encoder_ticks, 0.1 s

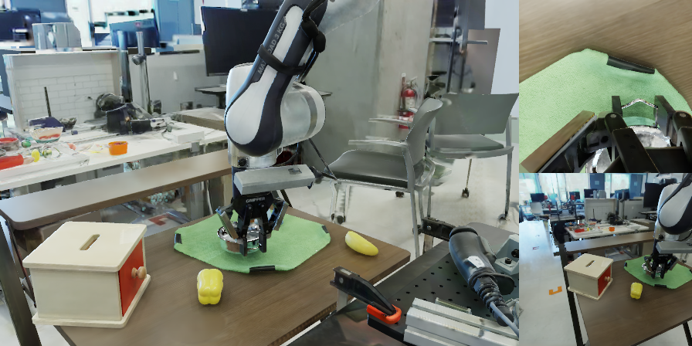R joints 8 47 0 -107 1 155 26, 603 87 40, -2 0 -100, 32 95 0, 36. Camera -2 617 448, 71 -64 -30, -67 -74 0
2144,2588,2042,828,2055,3807,2341,36

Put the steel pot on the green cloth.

2151,2612,2035,850,2050,3821,2346,0
